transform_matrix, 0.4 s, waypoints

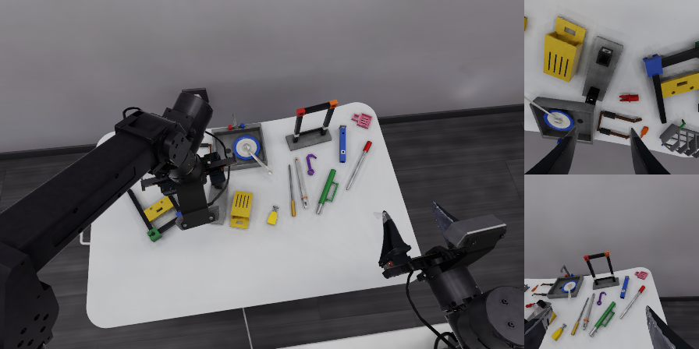R 241 -258 229, 97 13 -18, 10 -98 -19, 88. L 384 87 119, 11 -6 -99, -11 99 -7, 47. Camera 135 -7 743, 37 -5 -93, -13 -99 0
right matrix: 0.199 0.100 0.975 0.241 -0.166 -0.977 0.134 -0.258 0.966 -0.189 -0.178 0.229; gripper: 0.088
left matrix: -0.987 -0.113 0.114 0.384 -0.120 0.991 -0.056 0.087 -0.106 -0.069 -0.992 0.119; gripper: 0.047

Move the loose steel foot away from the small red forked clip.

right matrix: 0.199 0.100 0.975 0.241 -0.166 -0.977 0.135 -0.258 0.966 -0.189 -0.178 0.229
left matrix: -0.978 0.209 0.002 0.379 0.209 0.978 0.003 0.067 -0.001 0.003 -1.000 0.046
